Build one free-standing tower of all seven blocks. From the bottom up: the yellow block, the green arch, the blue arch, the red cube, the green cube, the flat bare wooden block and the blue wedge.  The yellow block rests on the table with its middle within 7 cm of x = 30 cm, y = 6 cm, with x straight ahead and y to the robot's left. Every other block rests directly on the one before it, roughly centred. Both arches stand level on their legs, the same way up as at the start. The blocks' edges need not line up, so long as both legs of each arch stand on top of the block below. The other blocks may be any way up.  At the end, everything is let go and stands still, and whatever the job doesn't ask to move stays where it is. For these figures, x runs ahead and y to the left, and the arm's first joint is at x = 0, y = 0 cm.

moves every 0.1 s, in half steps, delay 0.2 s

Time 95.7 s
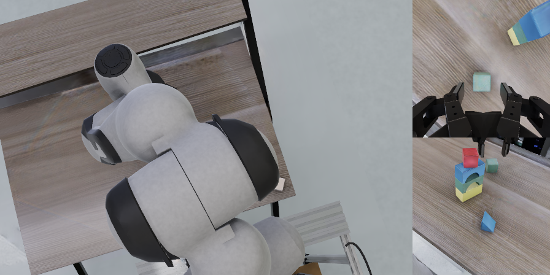C578 R466828332509599495455500411053e495677272

R504554501
R502548506
R501538508
R497524509
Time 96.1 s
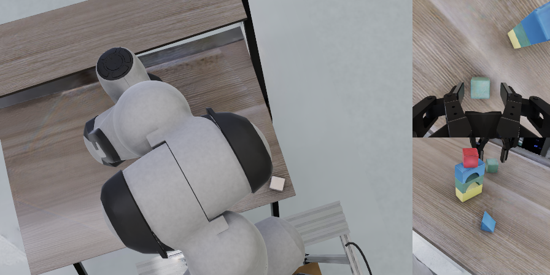C578 R467833331510599493455499411053e493678275

R497512509
R497506509505502503500
R496504508505502503500
R496504508505502503500
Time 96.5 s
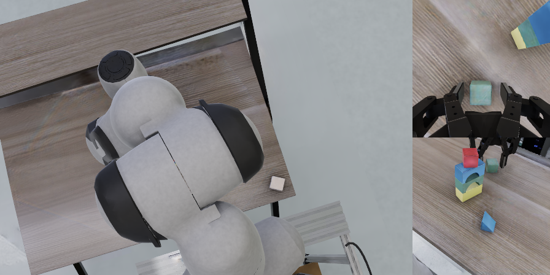C578 R467837331511599493455499411053e491680278

R496504508
R497504505503500503460
R501502502503500501460
R502500499501500502460
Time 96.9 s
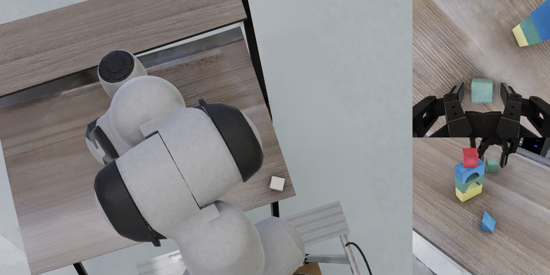C578 R467837332510599494455500411052e491680278

R501500497500500500460
R503484497500500500467
R503472497500500500471
R504432492500506500471
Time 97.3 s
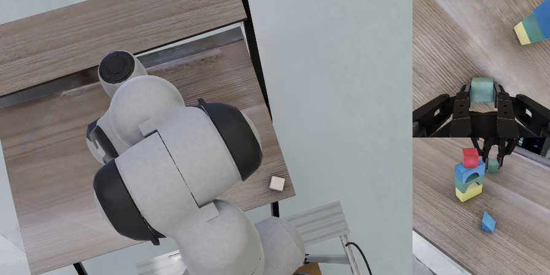C578 R467837332510599495455500411029e491680278

R505392488500510500471
R510356465500528500490
R516334445501542502490
R529340413499554503490
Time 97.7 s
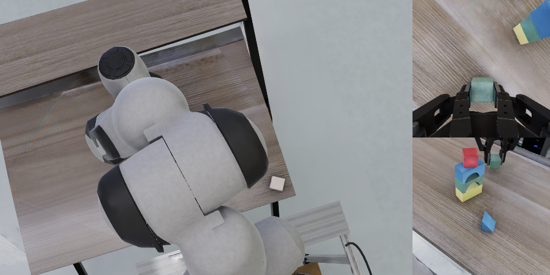C578 R467832333510599495451501413029e494678274

R540354389499560503490
R552386368498558501490
R557412356498556501490
R555444365500540500490
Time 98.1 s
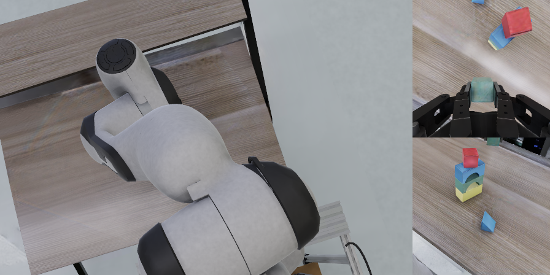C578 R469812326508599493430500429029e508671255

R551468377500528500490
R538488410503516501490
R527502441502510499490
R519506467e511508455
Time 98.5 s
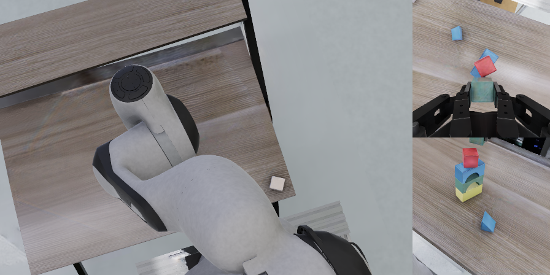C578 R475805309506599491417500444029e522671236

R512506484
R508502491
R504500494
R504498494
